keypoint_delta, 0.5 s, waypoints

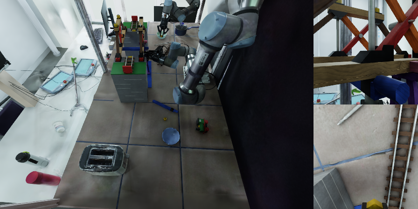R 62 792 1479, -18 97 -19, 94 11 -33, 24. L -110 711 1043, -88 -1 48, 48 0 88, 20. Camera 1019, 1 82 57, 100 -1 0

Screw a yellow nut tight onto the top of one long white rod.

R478376434504494482453488488 L500500500490500483509500517
